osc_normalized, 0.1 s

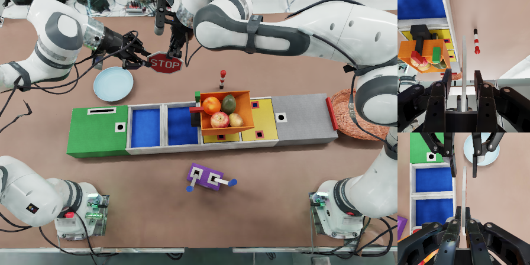R 457 119 359, -1 42 -91, 100 1 0, 6. L 458 202 335, 3 -71 -70, 100 2 3, 32. Camera -80 9 1036, 34 2 -94, -1 -100 -2

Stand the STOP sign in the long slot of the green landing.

[0.000, 0.000, 0.000, 0.000, 0.000, 0.000, 1.00, 0.000, 0.000, 0.000, 0.000, 0.000, 0.000, 0.26]
